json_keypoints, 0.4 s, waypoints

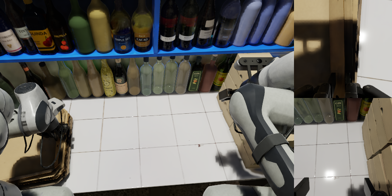R 348 -349 395, 46 1 -89, 1 -100 -1, 87. L 362 393 105, 0 0 -100, 20 -98 0, 19. Camera -110 -21 962, 64 -1 -77, -2 -100 0
{"right": {"points": [292.7, -350.0, 501.8, 347.9, -295.4, 395.8, 348.6, -402.8, 395.2]}, "left": {"points": [361.6, 393.2, 225.1, 365.5, 374.1, 105.0, 357.5, 412.7, 105.1]}}

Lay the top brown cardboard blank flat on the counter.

{"right": {"points": [292.7, -350.0, 501.9, 348.0, -295.4, 395.8, 348.6, -402.7, 395.2]}, "left": {"points": [362.1, 393.6, 226.1, 365.8, 374.4, 106.1, 357.8, 412.1, 106.0]}}
